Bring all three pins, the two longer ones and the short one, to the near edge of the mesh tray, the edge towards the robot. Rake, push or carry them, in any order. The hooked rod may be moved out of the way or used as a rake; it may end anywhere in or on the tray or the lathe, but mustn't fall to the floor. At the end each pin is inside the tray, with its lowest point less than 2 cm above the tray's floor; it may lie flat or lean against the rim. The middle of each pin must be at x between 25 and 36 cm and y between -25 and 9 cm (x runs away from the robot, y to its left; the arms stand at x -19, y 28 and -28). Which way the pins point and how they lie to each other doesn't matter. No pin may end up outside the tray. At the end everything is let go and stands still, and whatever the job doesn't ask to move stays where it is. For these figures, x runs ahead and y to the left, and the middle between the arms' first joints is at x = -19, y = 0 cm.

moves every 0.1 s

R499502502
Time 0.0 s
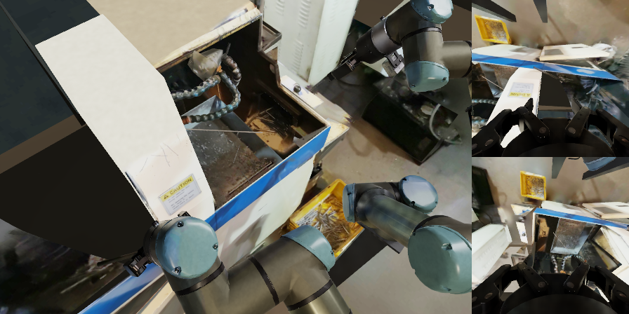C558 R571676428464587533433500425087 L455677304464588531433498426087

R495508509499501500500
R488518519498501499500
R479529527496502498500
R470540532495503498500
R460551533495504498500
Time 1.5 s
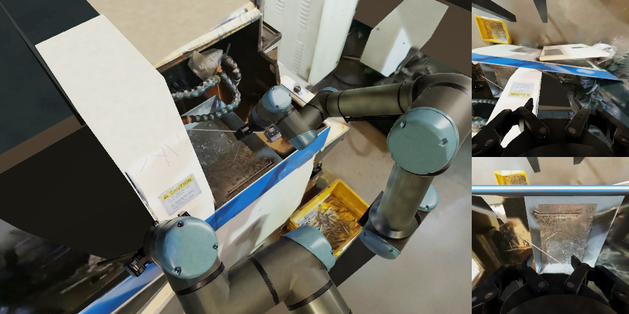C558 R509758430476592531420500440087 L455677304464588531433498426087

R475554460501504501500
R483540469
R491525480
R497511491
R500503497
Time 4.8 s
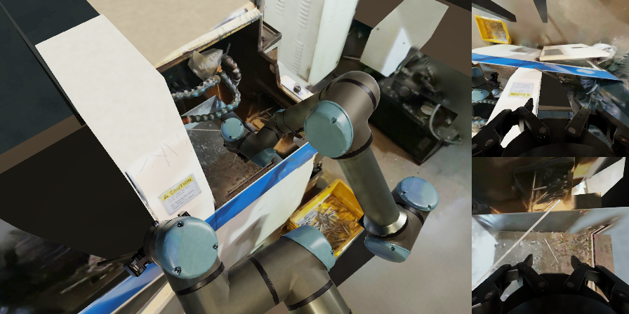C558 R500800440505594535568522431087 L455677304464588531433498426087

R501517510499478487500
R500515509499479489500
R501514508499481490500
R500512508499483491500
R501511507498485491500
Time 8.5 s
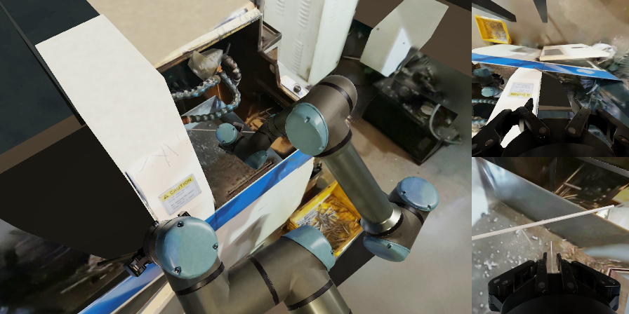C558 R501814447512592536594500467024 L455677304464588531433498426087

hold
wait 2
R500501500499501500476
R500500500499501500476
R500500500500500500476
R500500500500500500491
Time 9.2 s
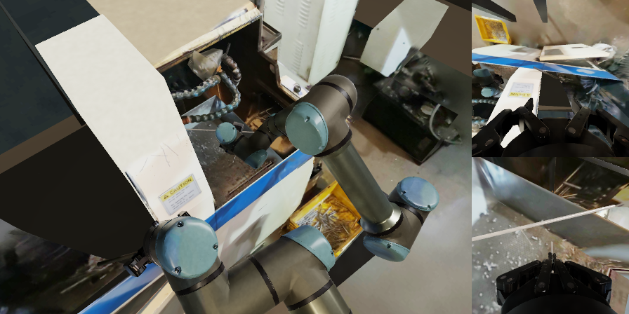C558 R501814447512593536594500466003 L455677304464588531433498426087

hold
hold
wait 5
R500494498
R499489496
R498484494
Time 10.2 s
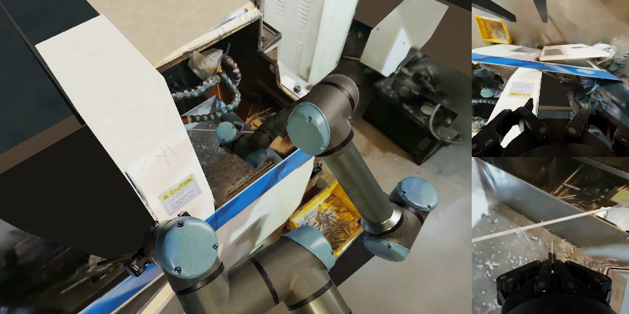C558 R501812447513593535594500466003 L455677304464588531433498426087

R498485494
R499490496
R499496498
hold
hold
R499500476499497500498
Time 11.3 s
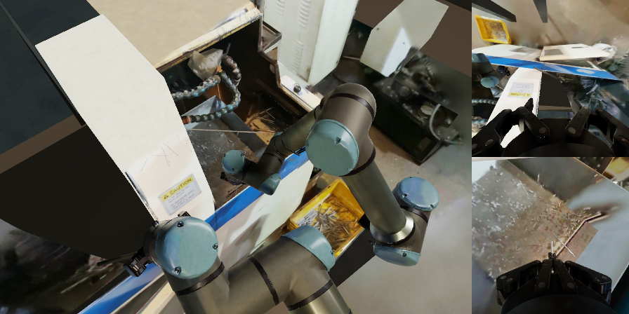C558 R502809408505596527598500481003 L455677304464588531433498426087

hold
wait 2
R500501500
R500503500
R500505500
R501507500
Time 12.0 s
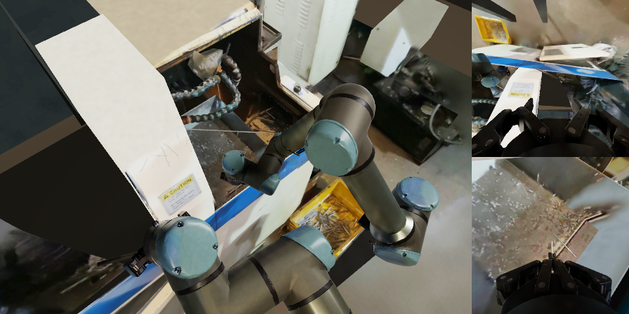C558 R502810408505596527598500481003 L455677304464588531433498426087

R501506500
R500505500
R500504500
R500504500
R500503500500500500514
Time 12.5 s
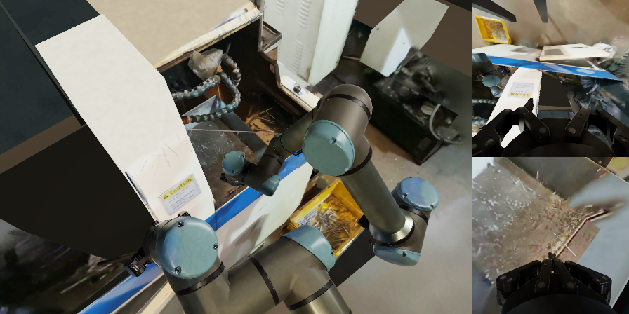C558 R502812408505596527598500481003 L455677304464588531433498426087

R500502500500500500513
R500501500500500500513
hold
R500496500500500500509
R500491500500500500509
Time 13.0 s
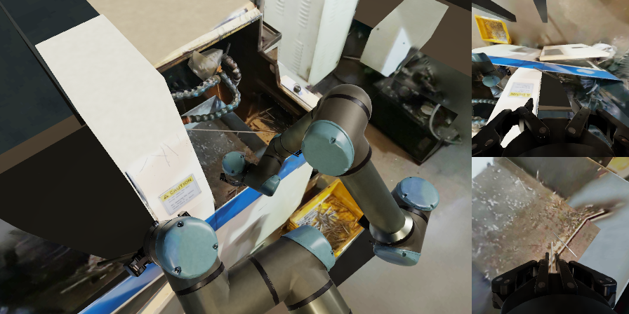C558 R502811408505596527598500481020 L455677304464588531433498426087

R501491500500500500509
R501495500
hold
hold
hold
R495500512502498500500
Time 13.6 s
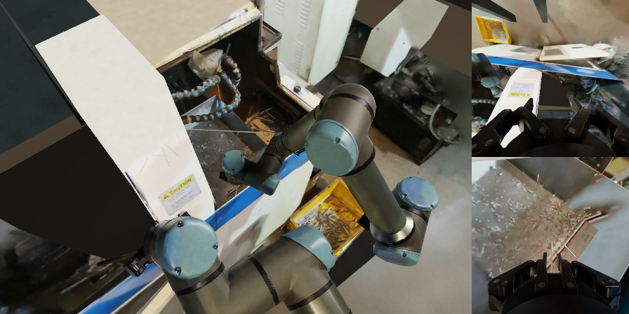C558 R502810408505596528598500481025 L455677304464588531433498426087

R483501542508494501500
R470501583515489502500
R468500612520486500500
R475498620522486498500
R486497605521489496500
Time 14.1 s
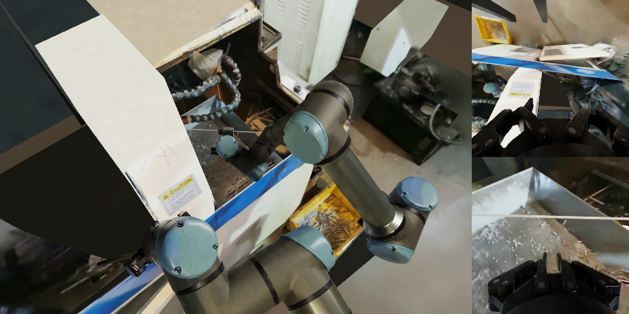C558 R491809448498586551600503499025 L455677304464588531433498426087

R495498572515494497500
R499500533507498498500
R500501509
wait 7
R500502501
R500504503
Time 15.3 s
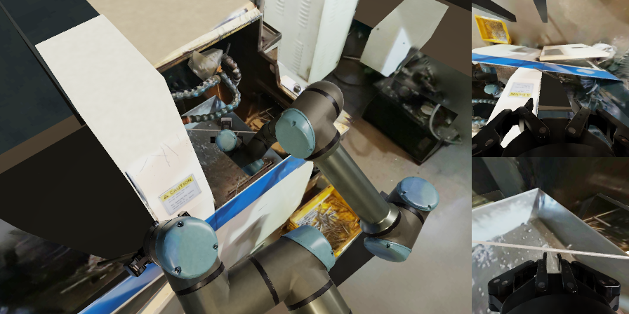C558 R490809462498581559600500503025 L455677304464588531433498426087

R500505504
R500504504
R500504503
R500503503
R500503503
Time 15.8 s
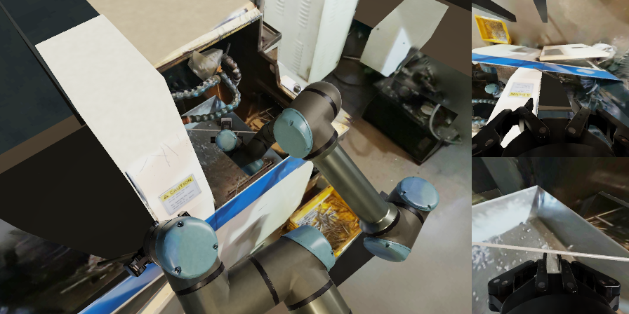C558 R490811463499581559600500503025 L455677304464588531433498426087

R500502503
R500502502
R499502502
R499502502
R499502502
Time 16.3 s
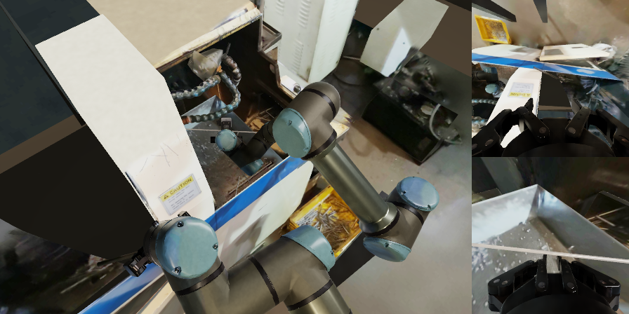C558 R490812464498581559600500503025 L455677304464588531433498426087

R500502502
R500502502
R500502502
R500502502
R500502502
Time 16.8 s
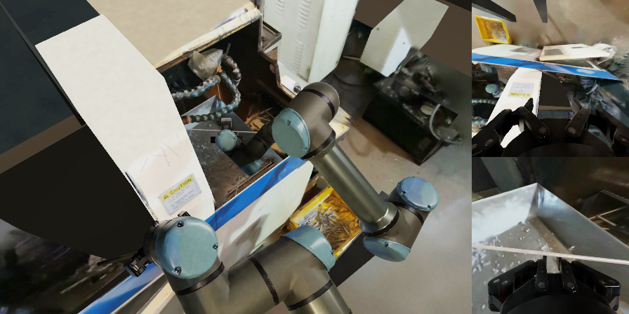C558 R490813465499581559600500503025 L455677304464588531433498426087

R500502502
R500501502
hold
hold
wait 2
R500500500500500500476
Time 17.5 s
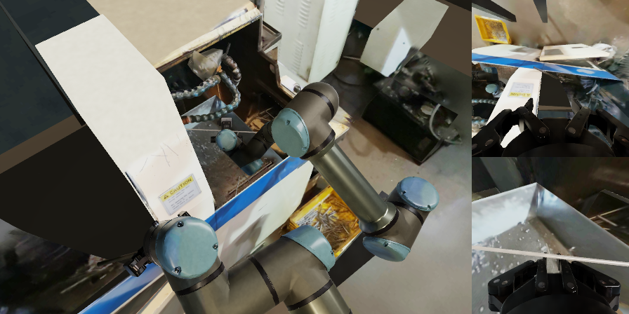C558 R490813465498580559600500503025 L455677304464588531433498426087

R500500500500500500476
R500500500500500500476
R500500500500500500491
hold
hold
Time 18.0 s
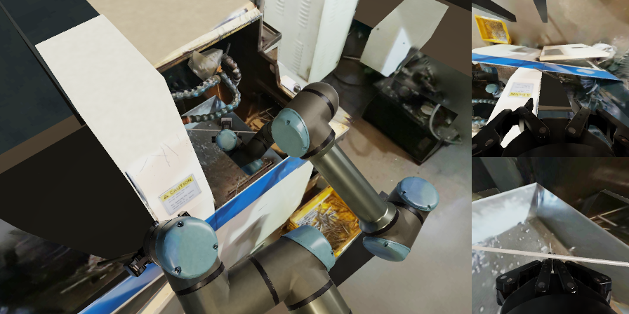C558 R490813465498580559600500503003 L455677304464588531433498426087

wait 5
R500496496
R500491493
R500486489
R500484489
R500489492
R500494496
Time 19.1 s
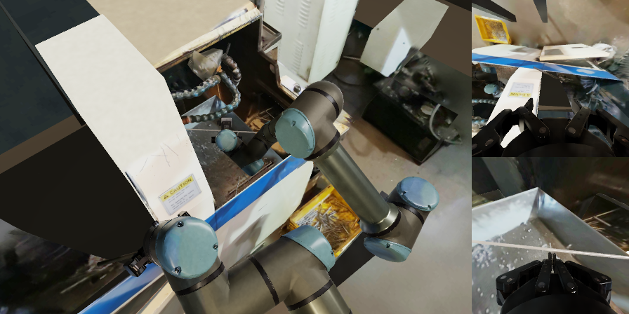C558 R490809462498581559600500503003 L455677304464588531433498426087

R499498499
R500498499
hold
R500499499
R502499495499503500498
R505500490497507501498
R508501484496511501498
R511501480495514502498
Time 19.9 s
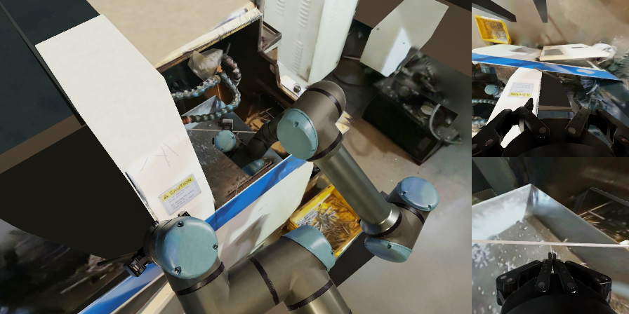C558 R492809457503583556600501493003 L455677304464588531433498426087

R514501475495516501498
R517499471496519501498
R519498468497521500498
R522497467498523500498
R525496467498523499498
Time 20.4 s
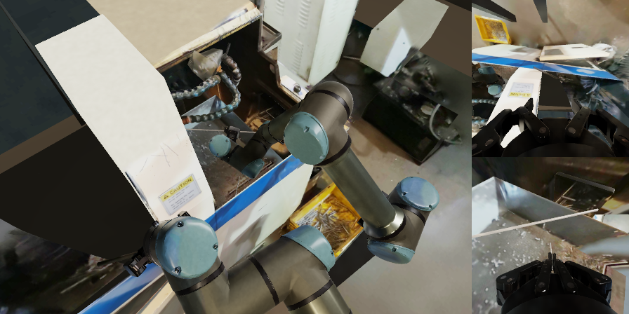C558 R501809444519586548593500462003 L455677304464588531433498426087

R526494466499523499498
R527492467501522498498
R527490468502521498498
R526490471503520497498
R524489474504518497498
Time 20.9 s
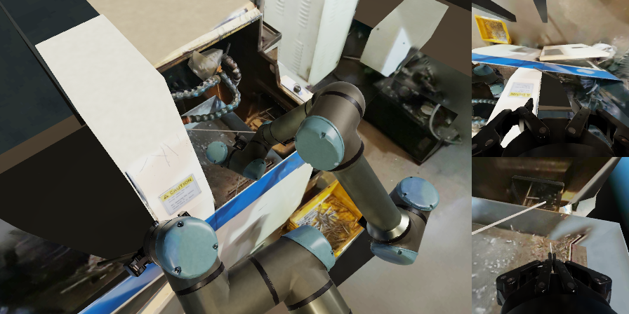C558 R513806430537584540575498434003 L455677304464588531433498426087

R522490477505516497498
R519490481504512498498
R514492486503509498498
R508495492502505499498
R504498496
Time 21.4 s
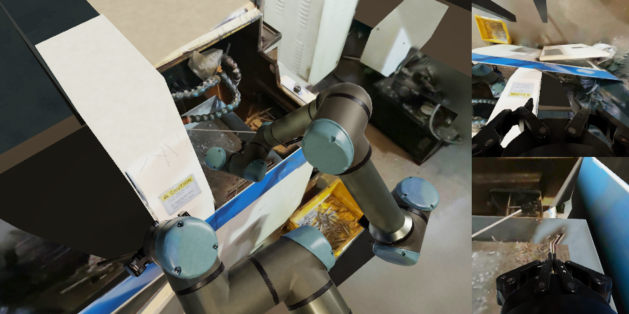C558 R519803423546581537563500423003 L455677304464588531433498426087

hold
hold
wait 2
R499505500
R499511500
R500516500
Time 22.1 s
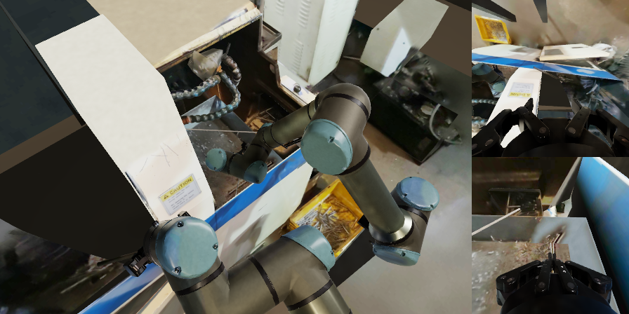C558 R520805423546581538563500423003 L455677304464588531433498426087

R500515500
R500514500
R500512500
R500511501
R500510501
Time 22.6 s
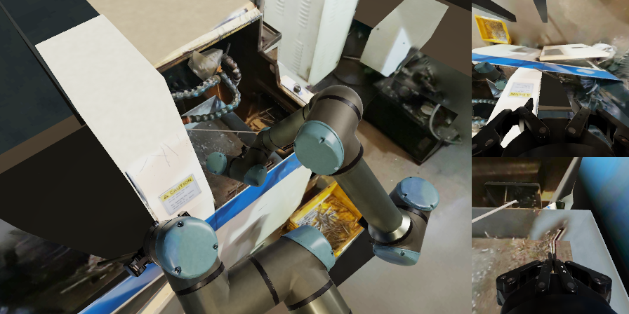C558 R520810423546581538563500423003 L455677304464588531433498426087

R500510501
R500509500
R500506500
R500504500
R500503501500500500514
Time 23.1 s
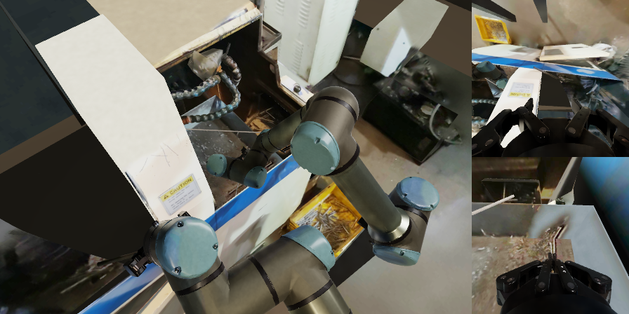C558 R520812423546581538563500423003 L455677304464588531433498426087

R500502501500500500513
R500501501500500500513
hold
R500494500500500500509
R500488500500500500509
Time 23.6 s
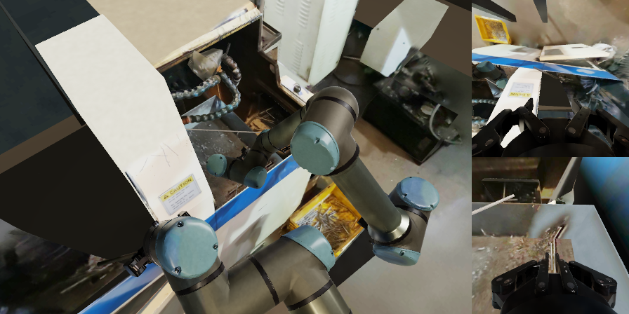C558 R519812423545581538563500423020 L455677304464588531433498426087

R500483500500500500509
R500488500
R500494500
hold
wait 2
R497495499499502502500
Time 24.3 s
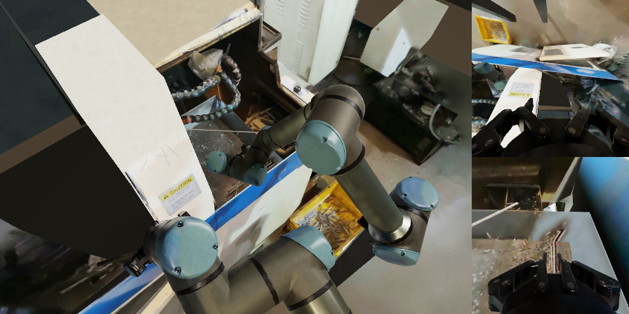C558 R519808423546581538563500423025 L455677304464588531433498426087

R488482495496506508500
R476463489491511516500
R466443482487515523500
R461427477485517527500
R460418474485517528500
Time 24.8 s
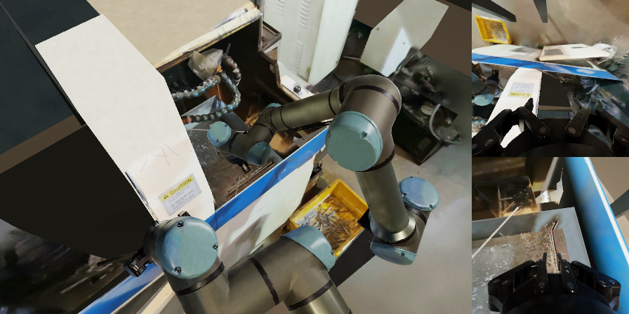C558 R507786415524596516546503411025 L455677304464588531433498426087

R464417474486515526500
R472428477488512522500
R482450485491508514500
R492477494496504507500
R498495499
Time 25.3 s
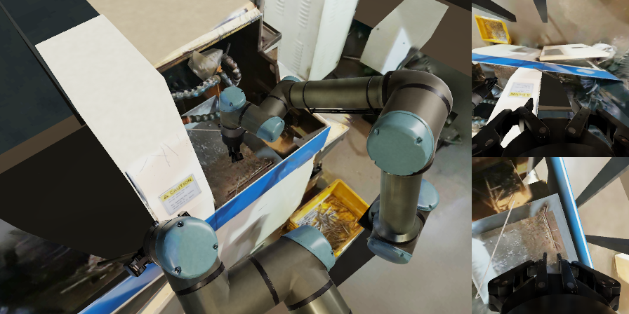C558 R497762408501600500533500406025 L455677304464588531433498426087

hold
hold
hold
hold
hold
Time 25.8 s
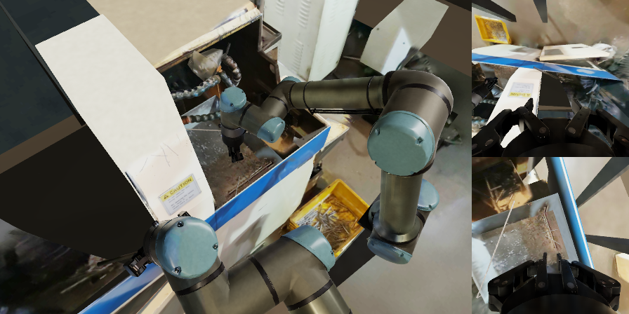C558 R497762408500600500533500406025 L455677304464588531433498426087

hold
hold
hold
hold
hold
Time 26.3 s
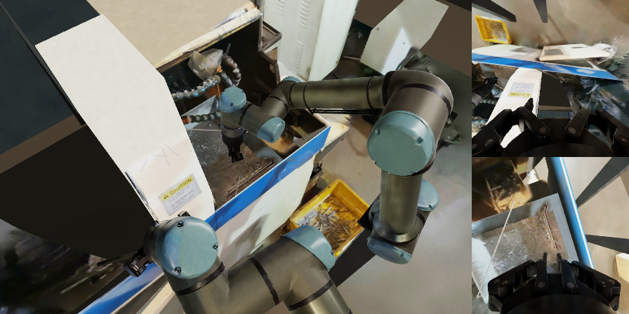C558 R497762408500600500533500405025 L455677304464588531433498426087

hold
hold
hold
hold
hold
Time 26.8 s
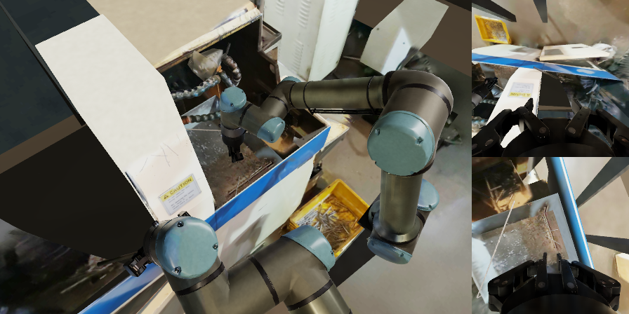C558 R497762408500600500533500405025 L455677304464588531433498426087

done
